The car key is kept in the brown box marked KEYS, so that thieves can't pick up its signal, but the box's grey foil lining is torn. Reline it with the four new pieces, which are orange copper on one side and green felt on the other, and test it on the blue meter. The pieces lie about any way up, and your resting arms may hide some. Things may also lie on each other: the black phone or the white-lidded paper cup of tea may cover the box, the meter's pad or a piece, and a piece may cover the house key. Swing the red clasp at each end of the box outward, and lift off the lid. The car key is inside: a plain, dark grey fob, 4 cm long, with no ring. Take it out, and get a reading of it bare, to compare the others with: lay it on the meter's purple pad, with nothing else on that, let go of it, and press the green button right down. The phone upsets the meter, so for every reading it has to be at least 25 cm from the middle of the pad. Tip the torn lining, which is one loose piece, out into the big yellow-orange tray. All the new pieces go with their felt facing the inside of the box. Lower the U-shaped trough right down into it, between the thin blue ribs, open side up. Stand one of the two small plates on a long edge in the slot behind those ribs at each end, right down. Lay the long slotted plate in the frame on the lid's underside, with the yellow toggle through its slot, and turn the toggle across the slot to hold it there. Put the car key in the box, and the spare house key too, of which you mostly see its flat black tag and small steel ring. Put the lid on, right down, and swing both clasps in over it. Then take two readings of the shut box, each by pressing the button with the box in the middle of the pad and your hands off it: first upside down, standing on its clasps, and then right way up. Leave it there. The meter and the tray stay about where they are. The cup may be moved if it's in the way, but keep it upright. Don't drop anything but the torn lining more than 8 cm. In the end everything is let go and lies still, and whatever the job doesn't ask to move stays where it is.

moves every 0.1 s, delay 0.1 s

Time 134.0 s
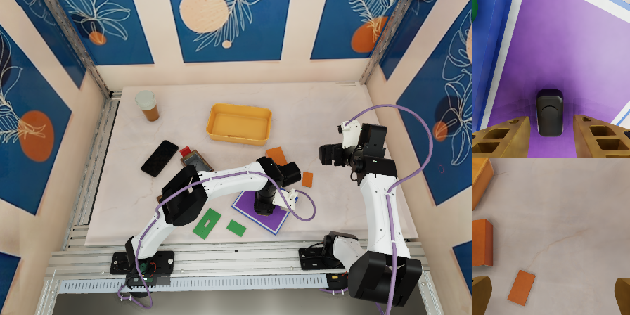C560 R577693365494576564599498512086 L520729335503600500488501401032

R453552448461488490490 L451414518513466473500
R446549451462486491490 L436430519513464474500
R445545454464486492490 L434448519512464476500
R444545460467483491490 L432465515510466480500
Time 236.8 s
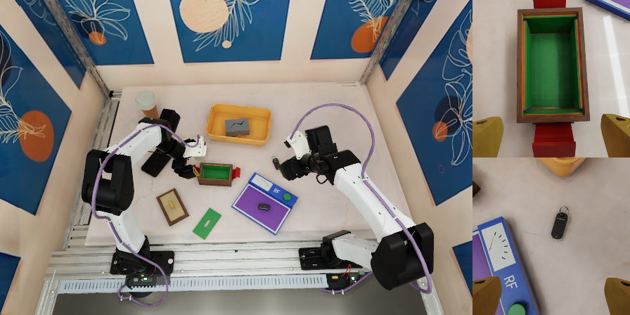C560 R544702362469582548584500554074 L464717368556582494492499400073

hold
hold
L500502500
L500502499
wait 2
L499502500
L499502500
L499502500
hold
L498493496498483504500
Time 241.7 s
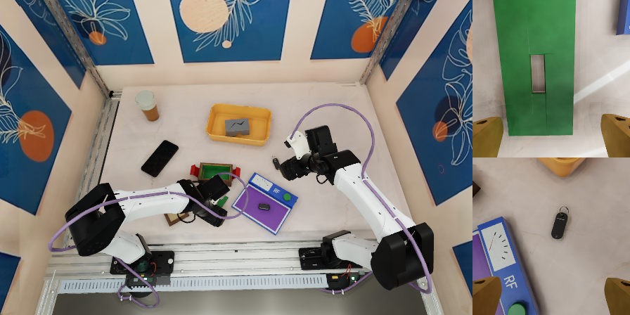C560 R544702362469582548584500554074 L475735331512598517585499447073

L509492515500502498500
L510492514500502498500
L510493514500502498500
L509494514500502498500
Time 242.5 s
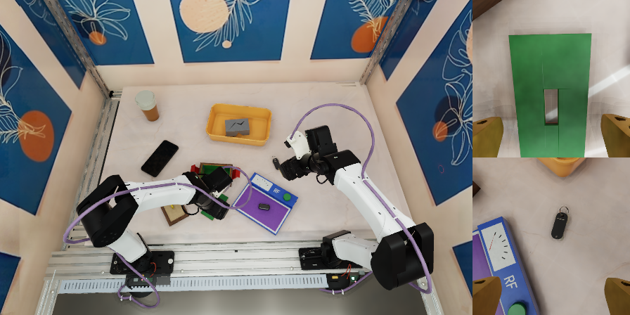C560 R544702362469582548584500554074 L476736337510598517585501447073

L508492509501502496500
L509492508501502496500
L509492507501502496500
L508492507500502497500
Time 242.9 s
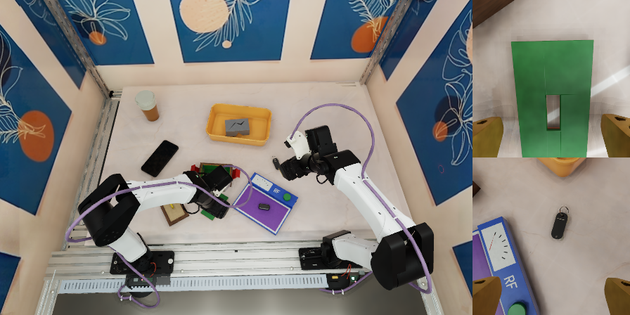C560 R544702362469582548584500554074 L476736337510598517585501447073

L507493506500502497500
L504495504
hold
hold
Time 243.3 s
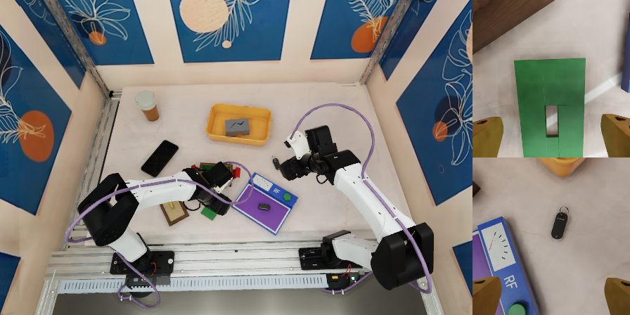C560 R544702362469582548584500554074 L478734339513597518584499445073

hold
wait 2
L499503500499499502500
L498505500498499503500
L498507500497499504500
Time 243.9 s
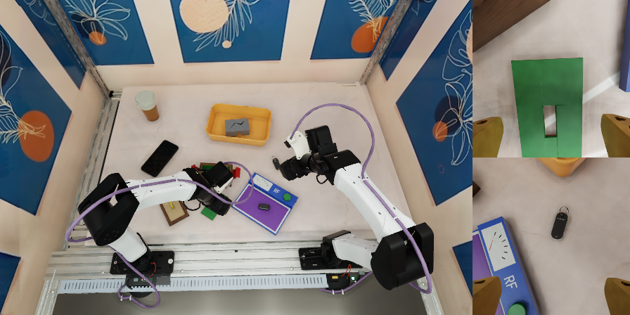C560 R544702362469582548584500554074 L479734339513598517583498445073

L497506499497499505500
L497506499497499504500
L497506498498499503500
L495506497498499503500
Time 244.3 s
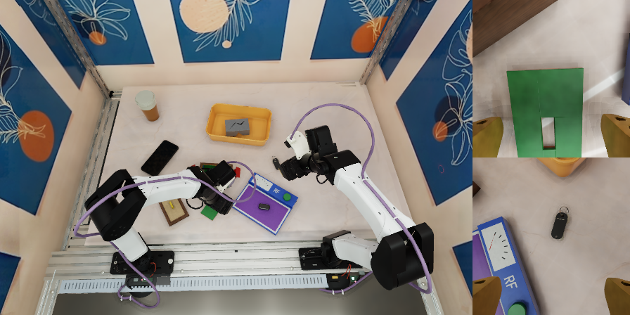C560 R544702362469582548584500554074 L480736340512598516583499445073

L495506497
L495505497
L496504497
L495503497499499502495
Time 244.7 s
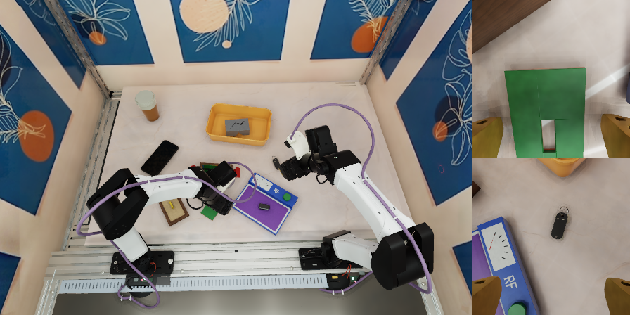C560 R544702362469582548584500554074 L479737340511598515583499445073

L495503497499499502495
L495503497499499502493
L495503497499499502493
L495503497499499502493
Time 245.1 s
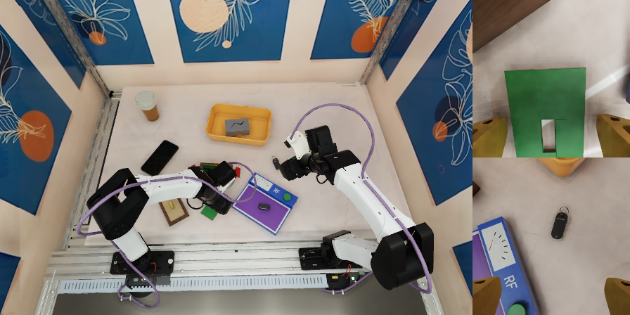C560 R544702362469582548584500554074 L479737340511598515583499445065

L496503497499499501493
L497503497499499501493
L497503497499499501493
L497503497499499501493
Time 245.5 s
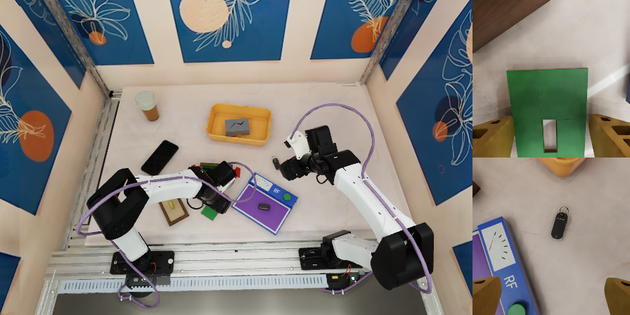C560 R544702362469582548584500554074 L479737340511598515583499445054

L497503497499499501493
L497503497499499501495
L497503497499500501495
L497503497499500501506
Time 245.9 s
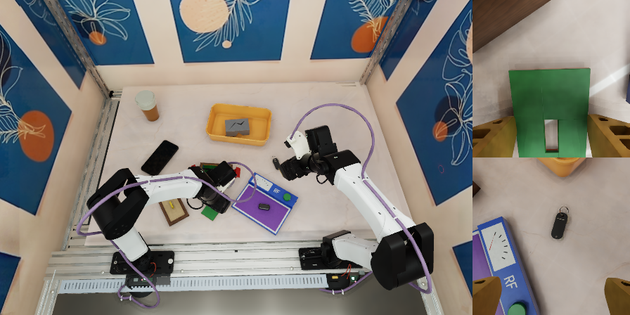C560 R544702362469582548584500554074 L479737340511598515584499445052

L497503497
L497503497
L497503497
L497503498
L497503498
L497503497
L497503497
L497503498
L497503498
L497503498
L497503498
L497503498
L489487491497500504500
L481471485495500507500
L472459487496485505500
L468447494500471501500
L470446506505461496500
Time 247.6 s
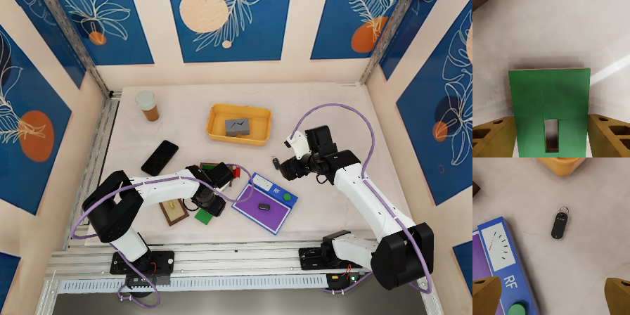C560 R544702362469582548584500554074 L473734335503600509587502451052

L468451512508457495500
L464463512508458496500
L462472510507459497500
L459481509507460498500
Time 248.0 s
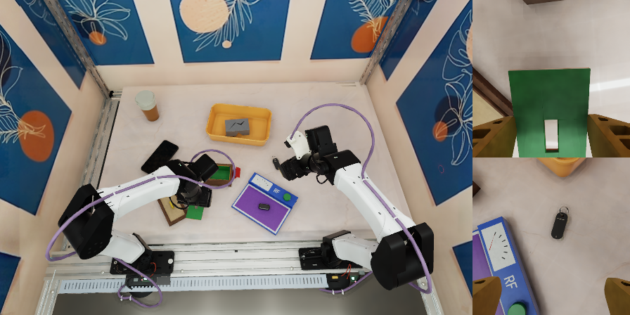C560 R544702362469582548584500554074 L462723337502599513600499491052

L457488507506460499500
L455497508506463499500
L455503510506465499500
L462510506505474501500
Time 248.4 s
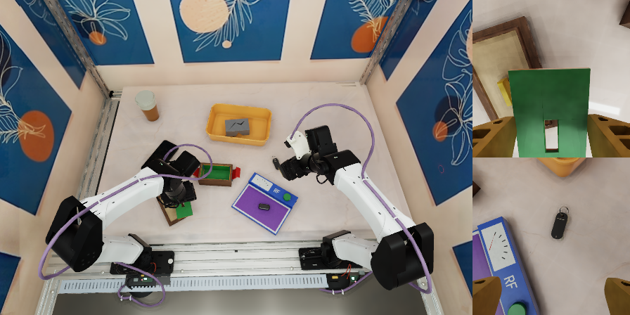C560 R544702362469582548584500554074 L448724337496599513595499532052

L473514506504483501500
L488506509506492500500
L497496515509497499500
L501494515509499499500
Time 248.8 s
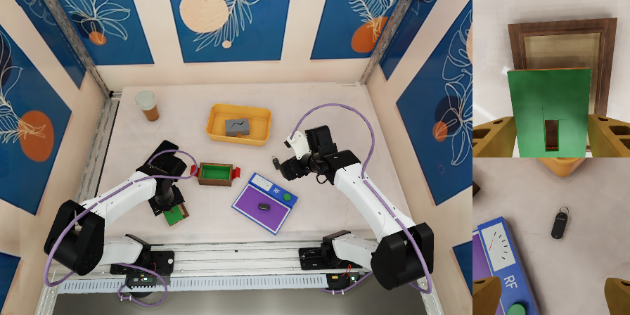C560 R544702362469582548584500554074 L438730334491599507587504549052

L501494515508500499500
L501494515508500500500
L501494515508500500500
L501494513507500500500
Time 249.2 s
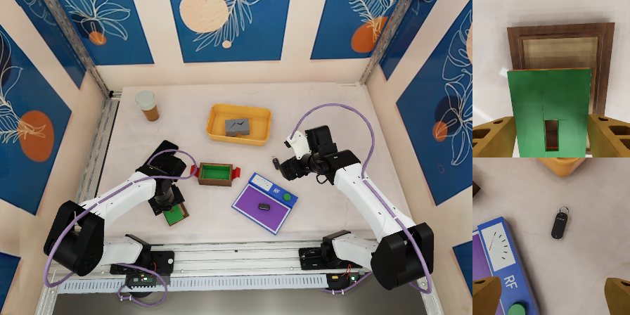C560 R544702362469582548584500554074 L438730335491599509587503550052

L501494509505500500500
L500494505503500500500
L500494503
L501495502
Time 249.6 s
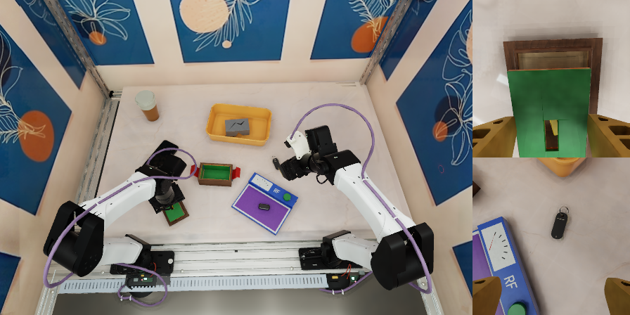C560 R544702362469582548584500554074 L438730337491599514586501550052

L501496502
L502497502
L502497502
L502497502
L502497502
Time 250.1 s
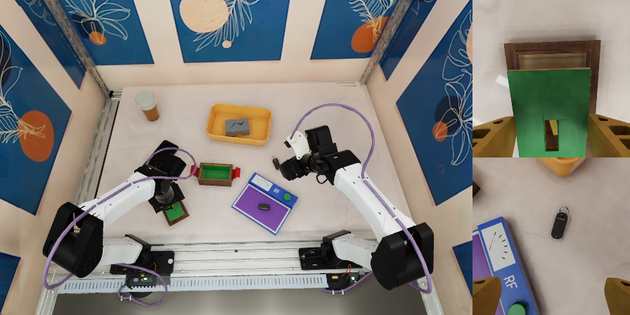C560 R544702362469582548584500554074 L438729338491599515586501550052

L501498501
hold
hold
hold
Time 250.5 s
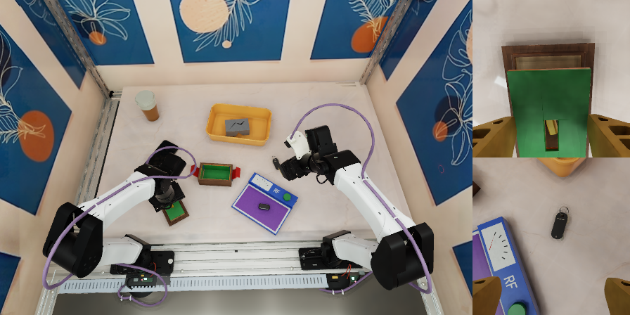C560 R544702362469582548584500554074 L439728339491598515586500550052

L500500499500498499500
L499501500500497499500
L498501500500495499500
L498502500500493499500
L498502500501493499500
L498502500501492499500
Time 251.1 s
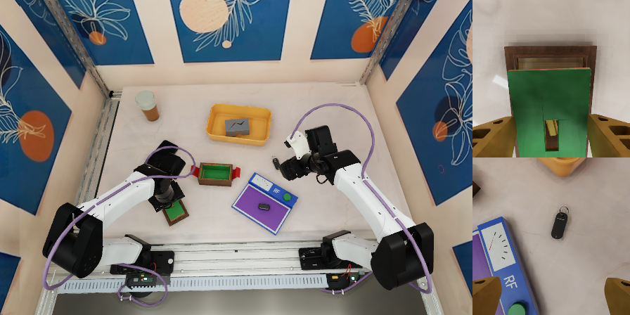C560 R544702362469582548584500554074 L438728339491598516585499553052

L497502500501492499500
L497503500501492499500
L497503500501492499500
L497503500501492499500
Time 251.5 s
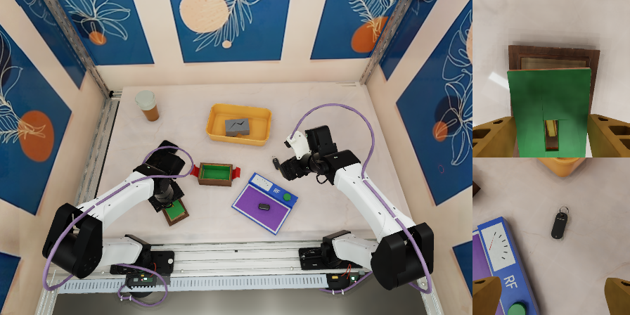C560 R544702362469582548584500554074 L438728339491598516581498559052

L497504500501494499500
L497504500500496500500
L498504499
L498504498
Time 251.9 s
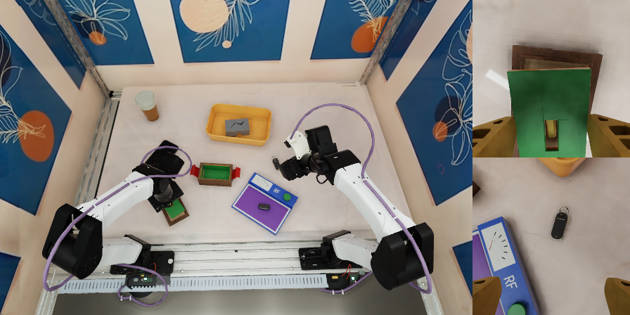C560 R544702362469582548584500554074 L438728339491598516578497562052

L498504499
L498504499
L498504498
L498504497
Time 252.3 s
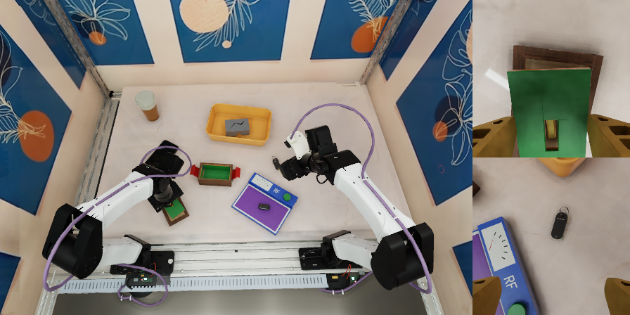C560 R544702362469582548584500554074 L437728339491598516578497563052

L499504497
L499503498
L499502499
hold
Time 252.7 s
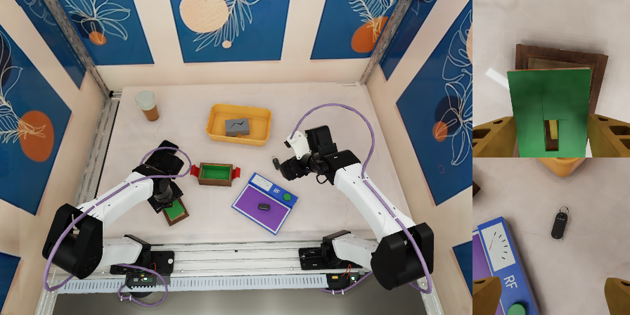C560 R544702362469582548584500554074 L437729339491598515577497563052

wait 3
L500502500
L501503501498501500500
L501503501
L501503501497501501500
L502501502
L503502503
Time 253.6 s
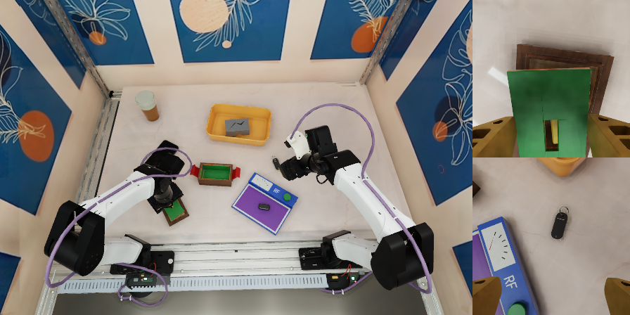C560 R544702362469582548584500554074 L437730339490599514577499564052

L503503503497502501500
L503504502497502501500
L502505501497502501500
L501507499497502501500
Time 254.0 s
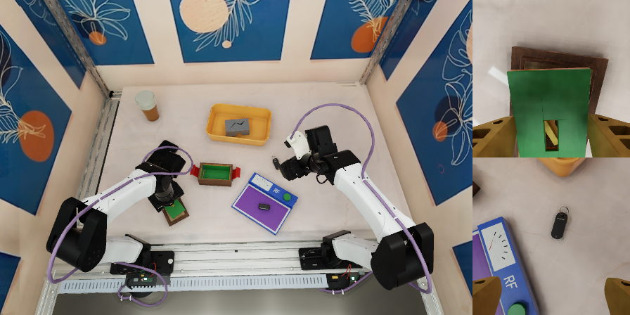C560 R544702362469582548584500554074 L437730340490599513577500564052

L500507498
L500508498499501500500
L500508498
L499508497
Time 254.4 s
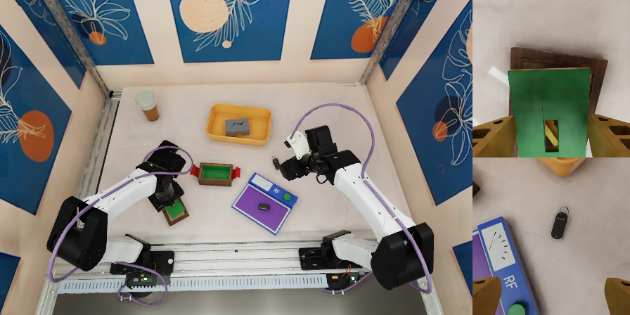C560 R544702362469582548584500554074 L437730340489599513577500564052

L499508496
L499508495
L499508495
L499508495
L499508495
L499508495
L499508495
L499508495
L499508495
L499508495
L499508495
L499501497
L500494498499500500500
L500492498499498500500
L500489500500496500500
L500489500500494500500
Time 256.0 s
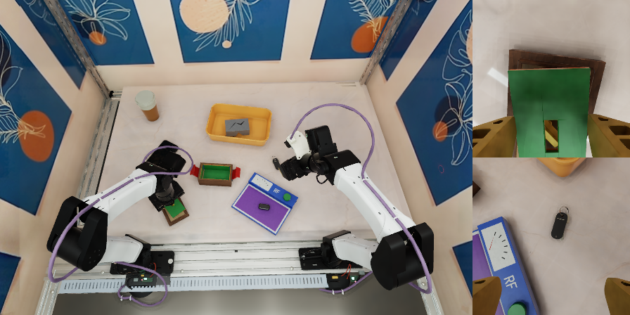C560 R544702362469582548584500554074 L437730340489598514577499564052

L500489499500491500500
L500490499500490500500
L500491498500490500500
L500491498499490500500
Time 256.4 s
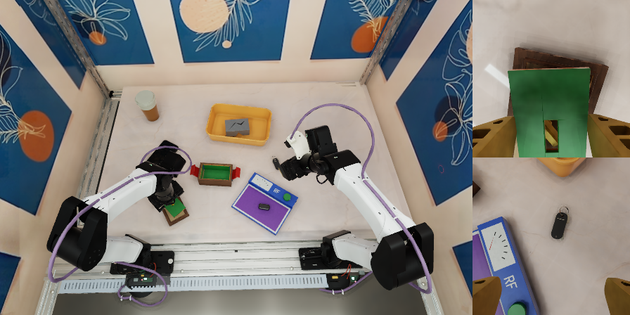C560 R544702362469582548584500554074 L437730340489598514572499570052

L501491498499489500500
L501491498499489500500
L500492497498489500500
L500493496498489501500
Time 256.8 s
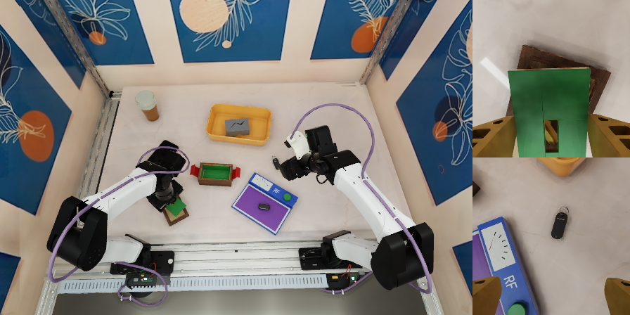C560 R544702362469582548584500554074 L437729340488598513564497577052

L500493496498490501500
L500493497498490501500
L500493497498490501500
L500493496498490500500
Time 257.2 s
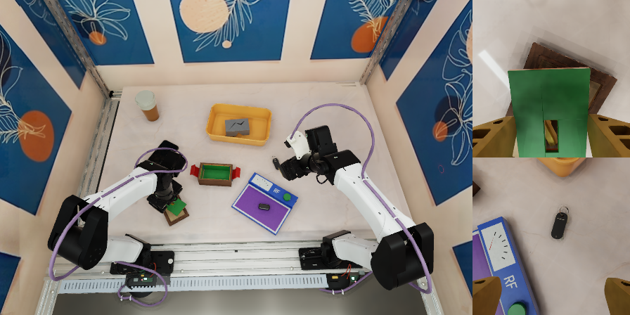C560 R544702362469582548584500554074 L437730340487598512555498583052

L500493496498489500500
L500493496497489501500
L501493496497489501500
L501493496497490501500
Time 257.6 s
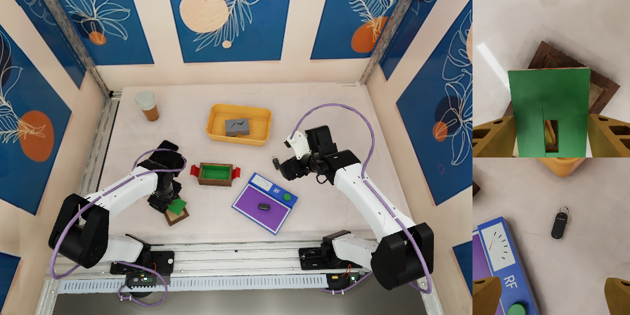C560 R544702362469582548584500554074 L436730340486599510545498589052

L500492495498490501500
L500492494498490501500
L500493494497490501500
L500493495497490501500
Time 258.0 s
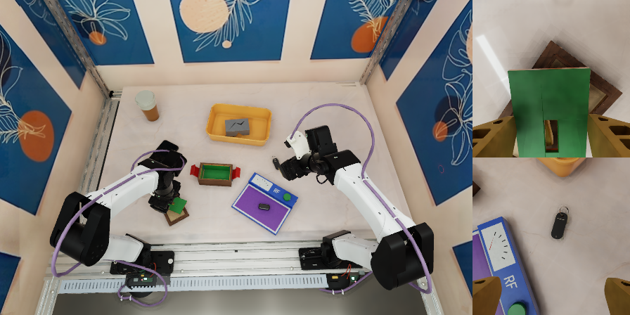C560 R544702362469582548584500554074 L436730339485599509537497593052

L500493495497490501500
L500493495497491500500
L500492494497492500500
L501492494497492501500
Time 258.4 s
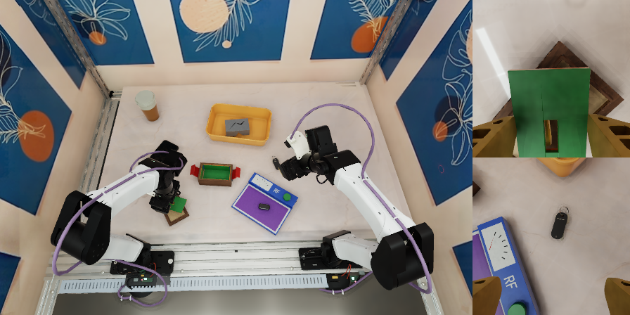C560 R544702362469582548584500554074 L436730339485599507528497596052

L501493494497492500500
L501493495497494500500
L501493495496497501500
L501493495496499501500
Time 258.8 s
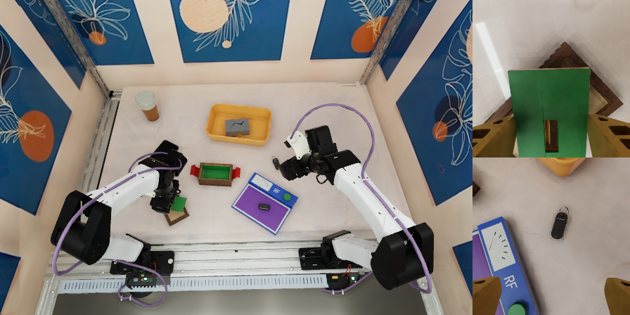C560 R544702362469582548584500554074 L436730339485599507522497598052

L501493495496499501500
L501493495497499500500
L501494495497500500500
L500497494497500500500
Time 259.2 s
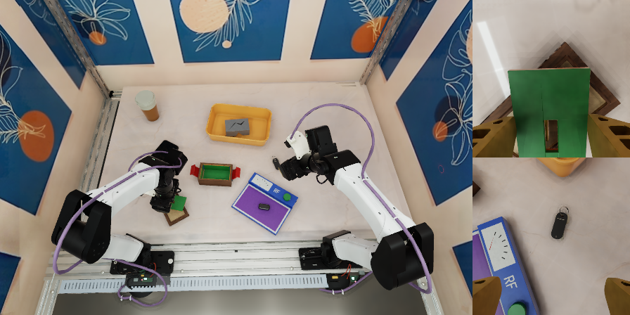C560 R544702362469582548584500554074 L436728339484599506520498598052

L501499495
L501500497
L502500499
L502500500
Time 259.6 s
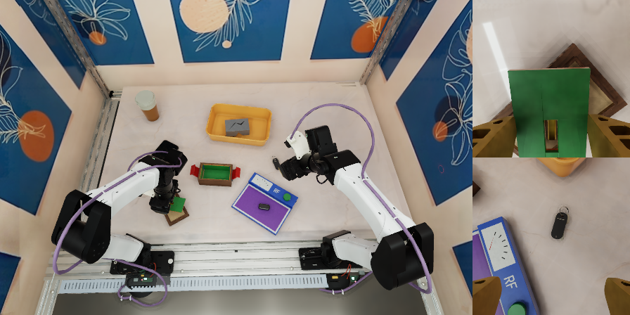C560 R544702362469582548584500554074 L436728338483599503520500598052

L502500501
hold
hold
hold
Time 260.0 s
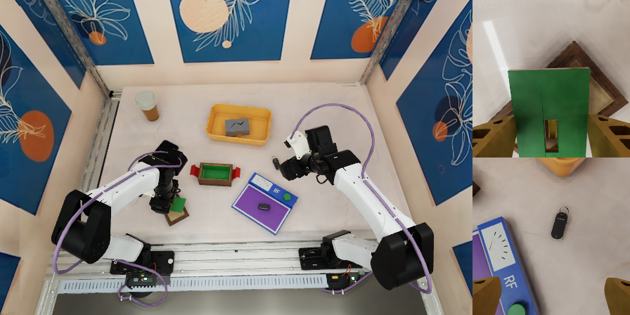C560 R544702362469582548584500554074 L436728337484599503520500598052

hold
L501501501
L500503501
L500505500502500499500
L500507500
L500507500
L500507500
L499507499
L499507499
L499505499
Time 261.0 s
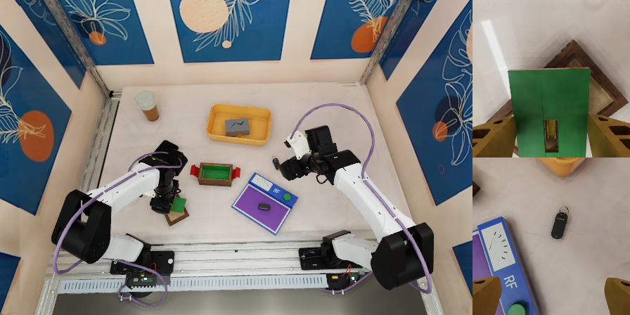C560 R544702362469582548584500554074 L436729337484599503520500598052

L500501501
hold
hold
hold
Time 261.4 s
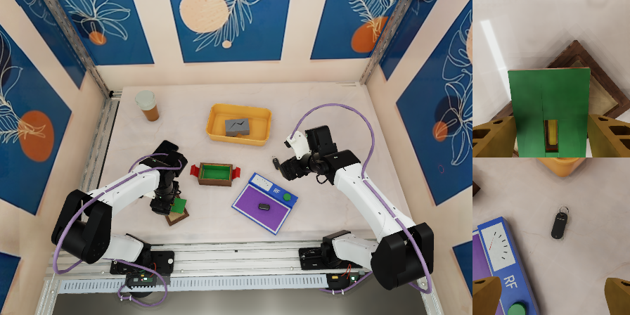C560 R544702362469582548584500554074 L436730337485599504520499598052

hold
hold
hold
hold
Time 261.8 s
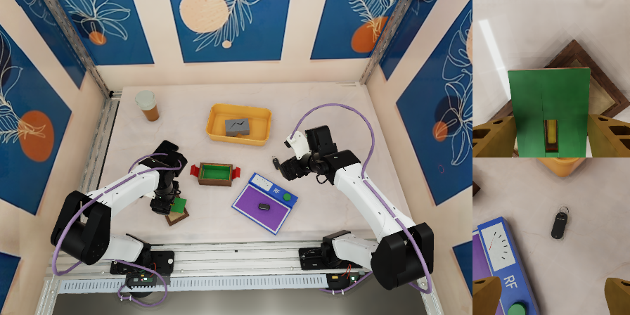C560 R544702362469582548584500554074 L436730337485599505520498598052

L500501500
L500502500499500501500
L500503500
L500504500498500501500
L500505500497500502500
L500506500497500502500
L500507500496500502500
L500506501497500502500
L501506501497500502500
L501505501497500502500
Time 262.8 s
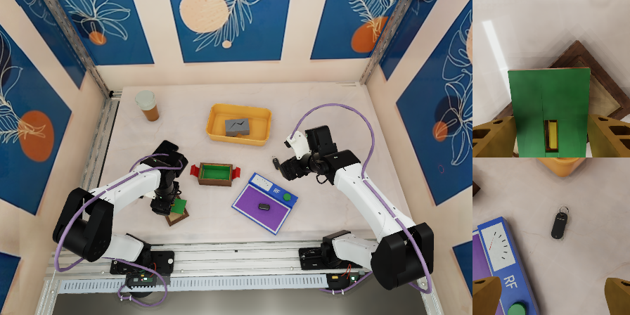C560 R544702362469582548584500554074 L436731337484599503520501598052

L500504501497500502500
L501503501
L501502502
L501502502
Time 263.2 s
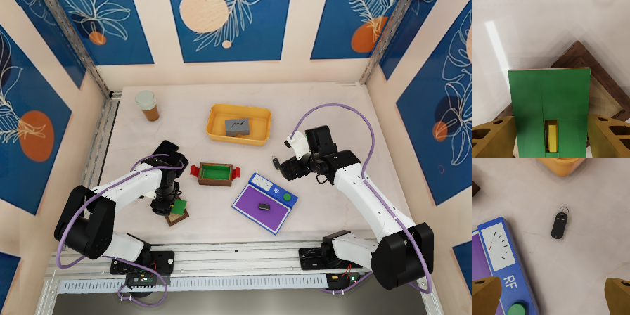C560 R544702362469582548584500554074 L436732337483599501520502598052

L501501502
L501499503
L502497503
L501498503
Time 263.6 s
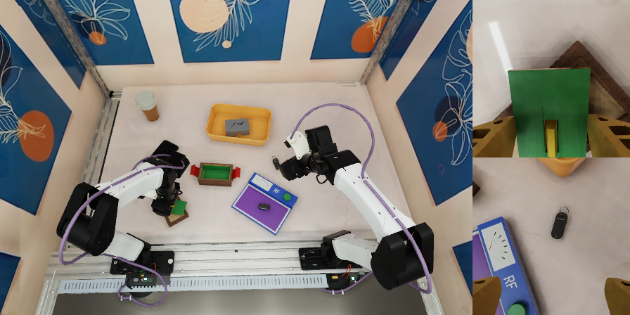C560 R544702362469582548584500554074 L436733337482598500520504598052

hold
hold
hold
hold
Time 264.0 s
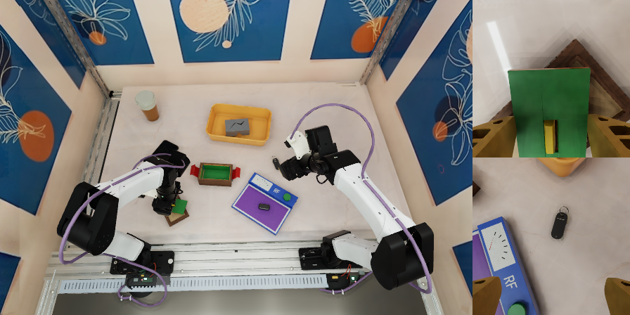C560 R544702362469582548584500554074 L436732337483598500520503598052

L499499501500503500500
L499499501501505500500
L500499501501507500500
L500499501501508500500
L500499502501509500500
L500499502502510499500
L500499502502510499500
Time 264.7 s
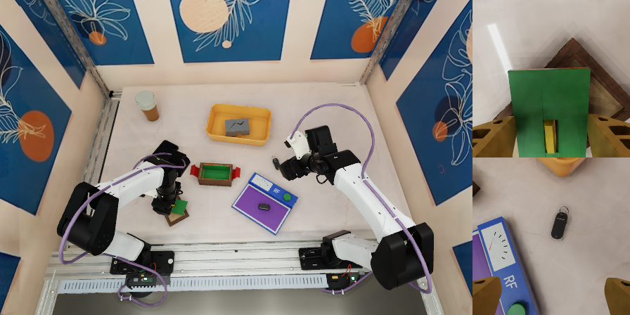C560 R544702362469582548584500554074 L436732337483598500525504597052

L500499502503510499500
L500499502503509499500
L500499502504509499500
L500500502504510499500
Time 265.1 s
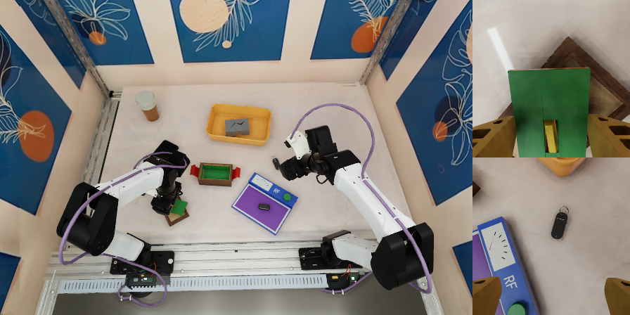C560 R544702362469582548584500554074 L437732338483599501530504595052

L499500501503510499500
L499501500503510499500
L498502499503510500500
L498502499503510500500
